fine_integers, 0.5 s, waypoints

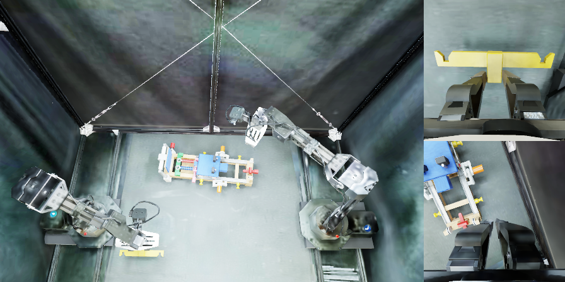R 309 -153 213, 15 14 -98, 92 -39 9, 2. L -96 262 51, 0 0 -100, -2 100 0, 22. Camera -215 28 1236, 44 -2 -90, 1 -100 3
30942,-15323,21293,-25763,-17109,-3175,227,-9615,26203,5107,-314,31378,60,2160

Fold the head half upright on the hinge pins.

29120,-16136,18365,-26327,-13601,-1490,3082,-9647,26111,5135,-391,31392,15,880
